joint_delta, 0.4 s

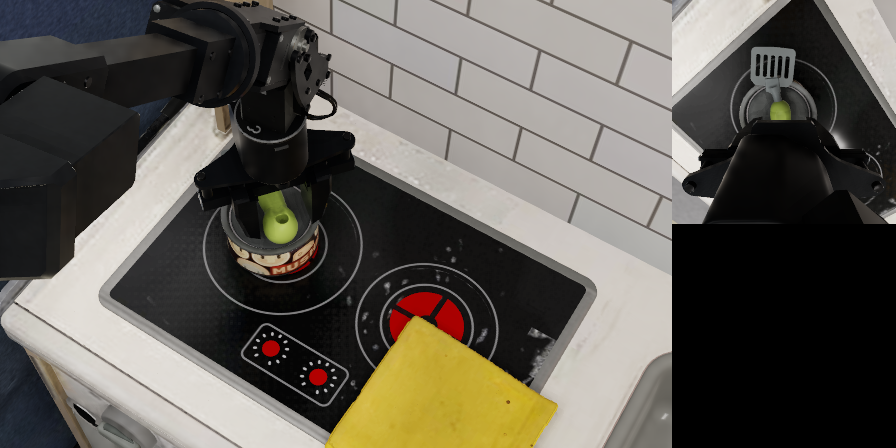R joints 10 22 19 1 49 -44, 327 55 50, 1 0 -100, 80 -61 1, 36. Camera 30 -191 635, 44 30 -84, 56 -83 0

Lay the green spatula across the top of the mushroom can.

R500446482499571502505
